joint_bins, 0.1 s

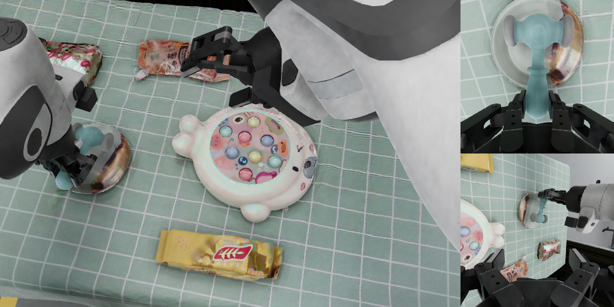R joints 8 0 14 -133 62 130 111, 463 64 258, -4 71 -71, -3 71 71, 85. L joints 13 2 -6 -157 4 152 -34, 361 294 70, -12 1 -99, -14 -99 0, 27. Camera 115 -31 840, 40 8 -91, 19 -98 0

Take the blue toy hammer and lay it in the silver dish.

128 128 128 128 128 128 128 255 128 128 128 128 128 128 128 0
